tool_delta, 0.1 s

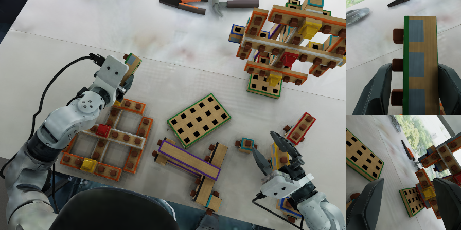R 203 541 154, -48 12 87, 51 -77 38, 55. L -126 558 346, 32 45 83, 83 29 -48, 43. Camera 687, 0 92 38, 100 0 0

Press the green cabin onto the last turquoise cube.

R511492509507508478501 L521509484490514515457
